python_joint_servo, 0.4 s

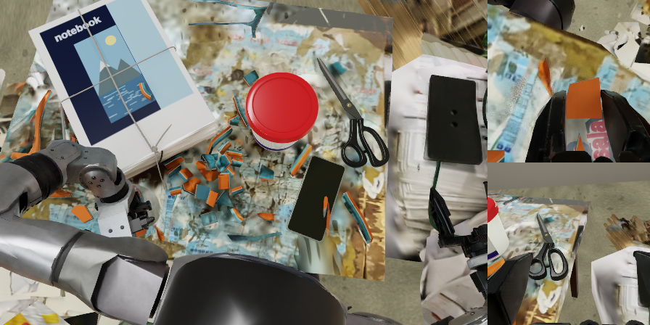R joints 2 -25 -56 -33 18 54 66, 237 -279 174, 89 35 -28, 35 -93 -5, 81. L joints -23 98 -59 -7 13 -56 -49, 57 228 24, -43 -25 -87, -49 87 -1, 26. Camera 63 20 704, 24 6 -97, 26 -97 0
right.servo_j([0.041, -0.431, -0.975, -0.571, 0.309, 0.949, 1.150])
right.gripper.move(0.081)
left.servo_j([-0.396, 1.711, -1.031, -0.116, 0.225, -0.985, -0.862])
left.gripper.move(0.026)

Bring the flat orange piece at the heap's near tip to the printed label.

left.servo_j([-0.388, 1.708, -1.038, -0.100, 0.239, -0.988, -0.854])
left.gripper.move(0.015)
